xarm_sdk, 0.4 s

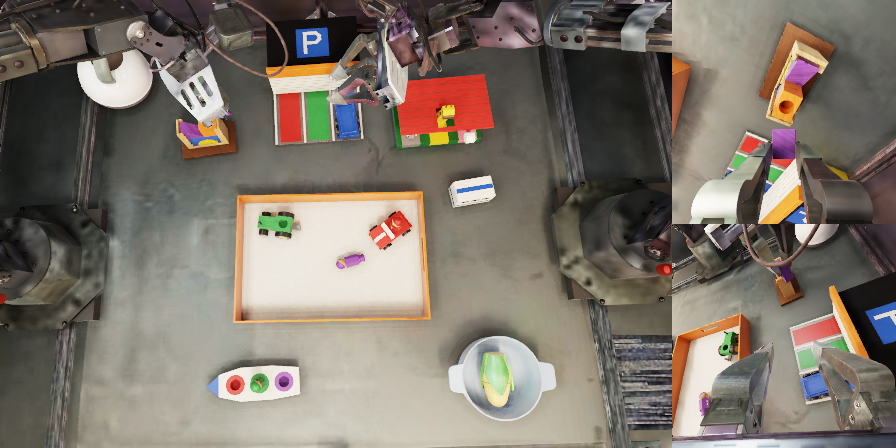R 235 -20 143, -7 86 -50, 94 -10 -31, 40. L 235 169 100, 7 -21 -97, 87 50 -4, 19. Camera -108 -17 725, 22 1 -98, -4 -100 -2
right.set_servo_cartesian([235.0, -20.4, 143.1, -148.2, -53.7, 57.3])
right.set_gripper_position(536)
left.set_servo_cartesian([234.6, 168.6, 100.3, -177.5, 12.8, 120.3])
left.set_gripper_position(254)

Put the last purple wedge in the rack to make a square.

right.set_servo_cartesian([236.8, -22.4, 148.5, -143.1, -55.7, 53.1])
right.set_gripper_position(540)
left.set_servo_cartesian([232.7, 185.7, 113.5, -173.3, 8.4, 111.6])
left.set_gripper_position(86)
